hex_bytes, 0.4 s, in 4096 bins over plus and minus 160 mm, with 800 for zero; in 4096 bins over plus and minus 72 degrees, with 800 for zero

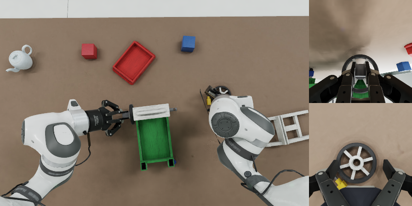R 277 851 124, 28 89 35, 79 -1 -61, 87. L -119 817 47, 72 67 18, -13 -12 98, 21. Camera 873, 0 99 12, 100 0 0

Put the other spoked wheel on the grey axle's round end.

8047FB80080080080000A800800800800800800FEE
